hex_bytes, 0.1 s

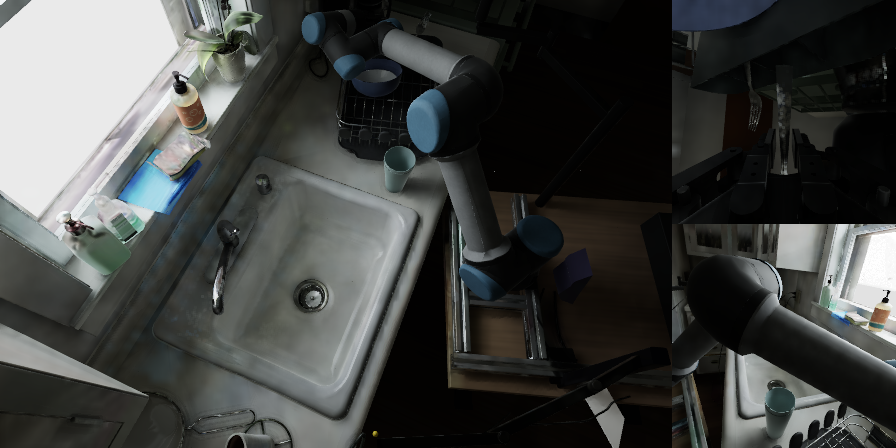R 137 900 1163, 69 38 62, -68 3 74, 16. Camera 1142, 0 89 45, 100 0 0

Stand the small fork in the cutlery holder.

8338048368038407F0FFF
